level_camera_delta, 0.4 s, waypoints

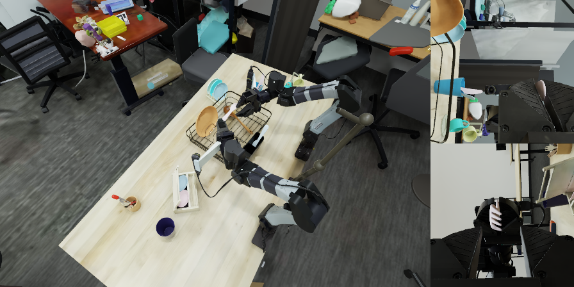R 97 774 685, -86 1 -50, 2 100 -1, 45. L 13 768 605, -25 1 97, -1 -100 1, 6. Camera 1060, 0 84 55, 100 0 0

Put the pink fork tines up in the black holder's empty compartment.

R478491499499505502501 L500501500500500500494
